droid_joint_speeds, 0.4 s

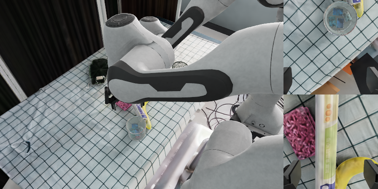R joints 11 17 16 -128 14 151 -5, 499 38 118, 2 23 -97, -43 -88 -22, 70. L joints 11 -38 -9 -154 -7 116 3, 342 252 295, 0 0 -100, -66 -75 0, 85. Camera 18 548 880, 42 -48 -77, -75 -66 -1

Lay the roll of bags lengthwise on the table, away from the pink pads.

[0.06, 0.32, -0.02, 0.11, -0.09, 0.21, 0.04, 0.18, 0.00, 0.00, 0.00, 0.00, 0.00, 0.00, 0.00, 0.00]
